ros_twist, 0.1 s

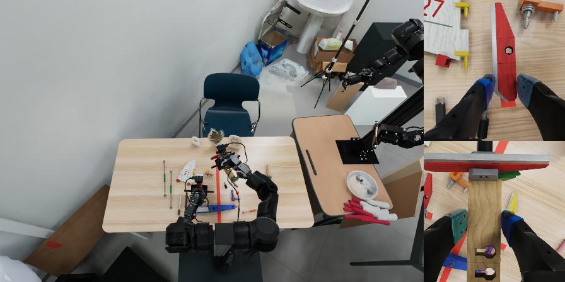R 412 -44 184, 34 14 -93, 39 -92 1, 32. L 323 89 46, 59 -6 -81, -8 -100 1, 24. Camera -97 46 1329, 49 -3 -87, -4 -100 1

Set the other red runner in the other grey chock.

right_twist: {linear: {x: 0.000, y: 0.000, z: 0.000}, angular: {x: 0.00, y: 0.00, z: 0.00}}
right_gripper: {position: 0.000}
left_twist: {linear: {x: -0.009, y: 0.002, z: 0.005}, angular: {x: 0.02, y: -0.01, z: -0.03}}
left_gripper: {position: 0.000}
